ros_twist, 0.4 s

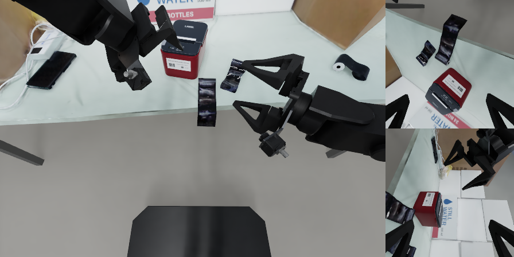R 450 -72 159, 54 84 -7, 4 5 100, 99. L 522 95 164, 33 -49 -81, -19 80 -56, 99. Base. Camera 216 24 408, 50 1 -87, 0 -100 0

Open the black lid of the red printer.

right_twist: {linear: {x: 0.000, y: 0.000, z: 0.000}, angular: {x: 0.00, y: 0.00, z: 0.00}}
right_gripper: {position: 0.099}
left_twist: {linear: {x: 0.000, y: 0.000, z: 0.000}, angular: {x: 0.00, y: 0.00, z: 0.00}}
left_gripper: {position: 0.099}
cmd_vel: {linear: {x: 0.048, y: 0.003}, angular: {z: 0.000}}
